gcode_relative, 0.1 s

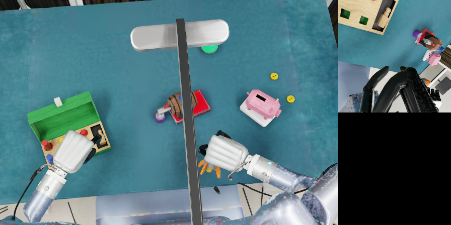R 261 -138 154, 36 9 -93, 22 96 18, 44, tips -11 91 124, -24 127 146, -25 78 85, -39 80 71, -56 81 63. L 302 210 144, 11 -68 -73, 64 -51 57, 20, tips 30 95 118, 54 116 139, 40 78 77, 54 79 64, 69 81 54. Camera -60 29 1331, 35 -3 -94, -9 -100 0

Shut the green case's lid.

T1 G91 G1 X0.5 Y0.3 Z1.2 A-1.3 B-3.3 C0.8 S0.0
T2 G91 G1 X12.1 Y8.1 Z0.3 A2.4 B-0.1 C0.1 S28.2
